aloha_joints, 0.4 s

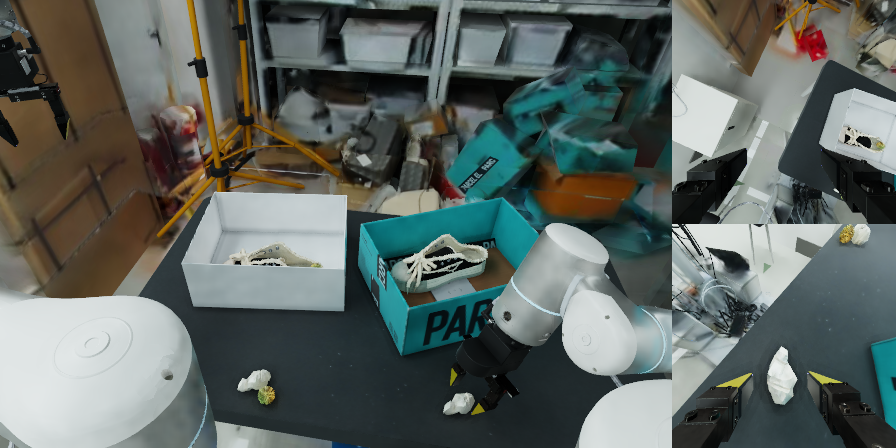R joints -101 68 -38 113 -71 43 -7, 561 -158 37, -20 28 -94, 81 58 0, 59. L joints 91 85 -39 61 108 -35 -89, 714 721 425, 1 -3 -100, 46 -89 3, 84. Camera 64 5 830, 77 15 -63, 19 -98 0
[1.582, 1.475, -0.682, 1.073, 1.883, -0.605, -1.550, 1.00, -1.756, 1.181, -0.656, 1.969, -1.243, 0.749, -0.130, 0.70]

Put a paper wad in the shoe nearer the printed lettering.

[1.582, 1.475, -0.682, 1.073, 1.883, -0.605, -1.550, 1.00, -1.733, 1.161, -0.682, 1.953, -1.259, 0.765, -0.121, 0.68]
